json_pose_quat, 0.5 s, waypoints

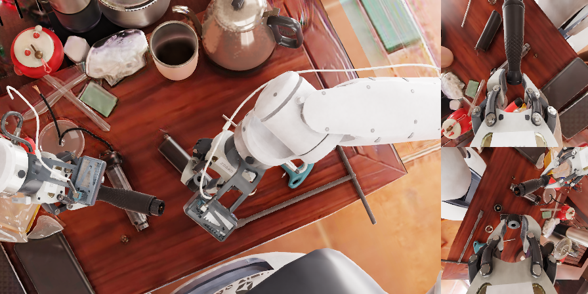R 304 -4 162, 2 57 -82, 82 46 35, 29. L 367 161 85, -32 -56 -76, -80 60 -10, 32. Camera 135 32 1205, 19 -8 -98, -38 -92 0
{"right": {"position": [0.304, -0.004, 0.162], "rotation": [0.129, -0.443, -0.844, -0.272], "gripper": 0.029}, "left": {"position": [0.367, 0.161, 0.085], "rotation": [0.282, 0.405, -0.848, 0.195], "gripper": 0.032}}

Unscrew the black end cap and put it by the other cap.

{"right": {"position": [0.270, 0.034, 0.125], "rotation": [0.074, -0.435, -0.883, -0.163], "gripper": 0.016}, "left": {"position": [0.374, 0.182, 0.072], "rotation": [0.245, 0.264, -0.925, 0.118], "gripper": 0.016}}
